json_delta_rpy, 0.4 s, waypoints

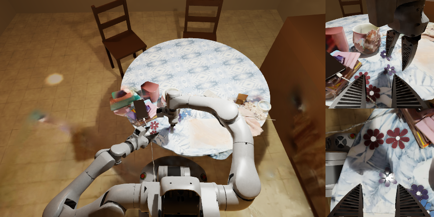R 499 19 87, -1 1 -100, 100 -1 -1, 75. L 437 138 143, 67 -47 -58, -57 -82 0, 59. Camera -122 35 1264, 54 3 -84, 2 -100 -3

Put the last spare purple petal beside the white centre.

{"right": {"position": {"x": -1.9, "y": -10.0, "z": 12.2}, "rotation": {"roll": 0.0, "pitch": -0.5, "yaw": 0.0}, "grip": 0.67}, "left": {"position": {"x": -0.1, "y": 0.1, "z": -0.2}, "rotation": {"roll": 0.0, "pitch": 0.1, "yaw": 0.0}, "grip": 0.50}}
